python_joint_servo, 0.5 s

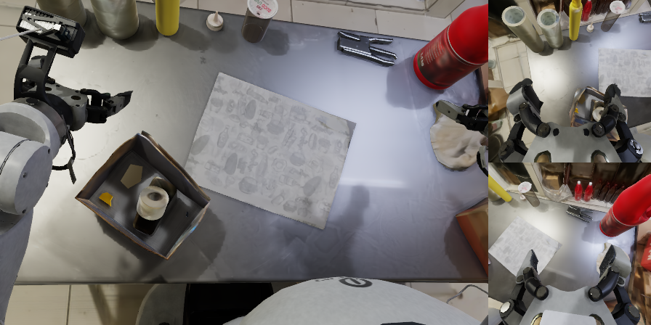R joints -86 -38 111 -125 -29 5 67, 456 -346 279, 79 22 -58, 25 -97 -3, 120. L joints 84 -47 -111 -129 33 2 -77, 434 332 286, 73 -22 -65, -27 -96 2, 119. Camera 150 207 867, 26 -19 -94, -3 -98 19
right.servo_j([-1.507, -0.659, 1.929, -2.185, -0.501, 0.080, 1.168])
right.gripper.move(0.120)
left.servo_j([1.470, -0.821, -1.930, -2.245, 0.568, 0.028, -1.347])
left.gripper.move(0.119)

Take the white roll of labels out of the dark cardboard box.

left.servo_j([1.624, -0.645, -1.925, -2.359, 0.453, 0.159, -1.366])
left.gripper.move(0.099)
